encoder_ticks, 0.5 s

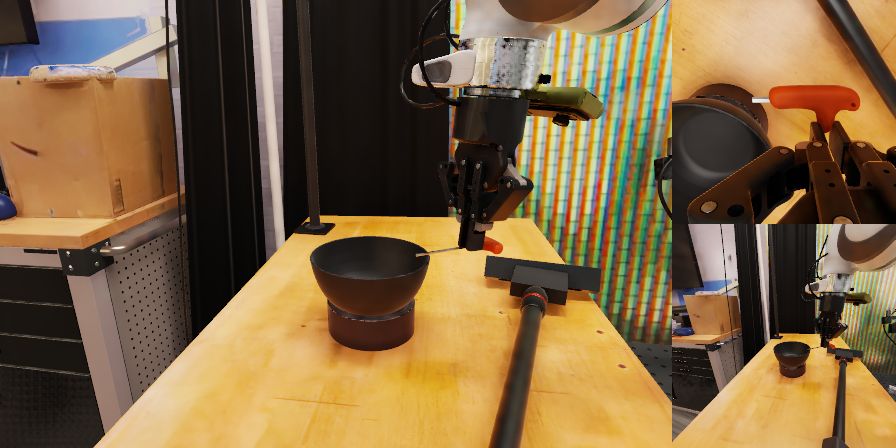R joints -62 -53 58 -146 49 109 -72, 409 37 164, 8 2 -100, -61 79 -3, 11. Camera 431 545 335, 26 -92 -29, -96 -26 -4
1348,1440,2710,387,2604,3294,1225,11

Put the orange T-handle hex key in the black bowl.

1052,1703,2982,536,2578,3490,1208,0
